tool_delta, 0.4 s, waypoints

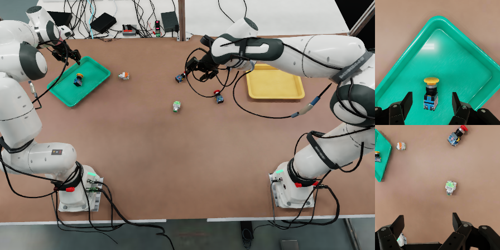R 21 824 655, -57 82 -1, 82 57 2, 80. L -684 990 892, 2 100 0, 100 -2 1, 66. Camera 1117, -1 90 44, 100 1 0

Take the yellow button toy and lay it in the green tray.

R500500500500500500499 L496500496502499498499
